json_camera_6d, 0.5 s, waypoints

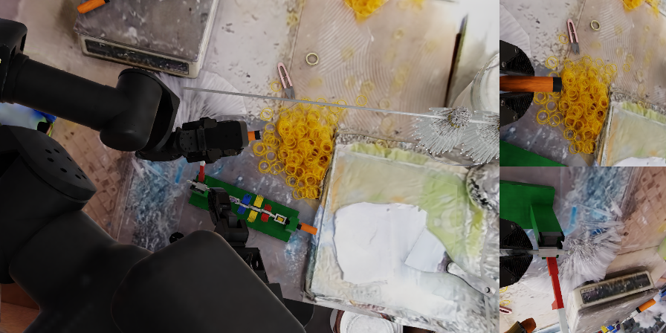R -77 60 1120, -26 -67 70, 32 -74 -59, 6. L -28 -62 1085, 50 -9 86, 13 99 3, 20. Camera 1229, 0 -16 -99
{"right": {"position": [-0.077, 0.060, 1.120], "rotation": [-0.912, -0.068, -0.404, 0.318, -0.740, -0.593], "gripper": 0.006}, "left": {"position": [-0.028, -0.062, 1.085], "rotation": [0.855, -0.096, -0.510, 0.131, 0.991, 0.033], "gripper": 0.020}}

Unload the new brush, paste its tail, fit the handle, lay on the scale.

{"right": {"position": [-0.070, 0.058, 1.083], "rotation": [-0.927, -0.067, -0.369, 0.292, -0.747, -0.597], "gripper": 0.000}, "left": {"position": [-0.032, -0.077, 1.057], "rotation": [0.650, 0.587, -0.482, -0.347, 0.794, 0.499], "gripper": 0.000}}
